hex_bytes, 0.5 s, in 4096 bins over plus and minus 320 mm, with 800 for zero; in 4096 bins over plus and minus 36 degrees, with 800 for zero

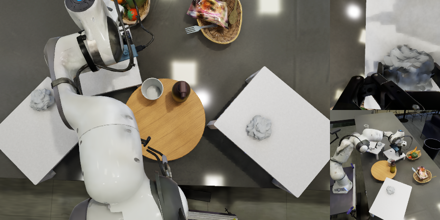R -190 815 287, 1 100 1, -95 1 -31, 75. Camera 899, -1 100 8, 100 1 0

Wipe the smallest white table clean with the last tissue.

85B7F98028008008009A6
